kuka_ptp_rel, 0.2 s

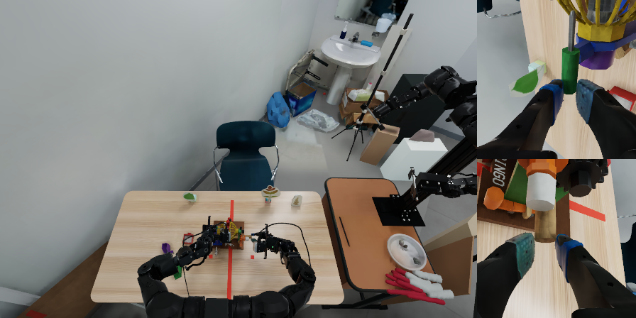R joints 38 40 -69 48 -12 11 43, 358 -129 102, 45 75 -49, 77 -4 64, 15. L joints -48 -33 71 98 -5 -24 66, 373 71 185, 67 -3 -74, -74 7 -67, 11. Camera -68 -62 1273, 62 0 -78, -1 -100 -1

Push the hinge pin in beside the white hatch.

R: GRIP(0.0)
L: PTP_REL {A1 0.26, A2 0.11, A3 -0.10, A4 0.00, A5 0.27, A6 0.29, A7 -0.16}
L: GRIP(0.0)
